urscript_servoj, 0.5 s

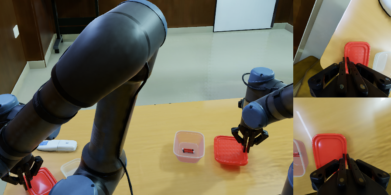R joints -62 -77 -148 -45 90 46, 306 -289 46, -1 0 -100, -31 -95 1, 8. L joints -27 -76 -149 -45 90 31, 237 487 46, 0 0 -100, 52 -85 0, 8. Camera -482 200 775, 85 -12 -51, -14 -99 0
servoj([-1.0793, -1.3432, -2.5888, -0.7887, 1.5712, 0.7993]) # right
rq_move(232) # right
servoj([-0.4633, -1.3199, -2.6090, -0.7848, 1.5768, 0.5463]) # left
rq_move(233) # left

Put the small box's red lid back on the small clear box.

servoj([-0.9307, -1.3382, -2.4852, -0.8875, 1.5675, 0.9258]) # right
rq_move(255) # right
servoj([-0.6021, -1.1986, -2.6086, -0.9039, 1.5779, 0.4054]) # left
rq_move(254) # left
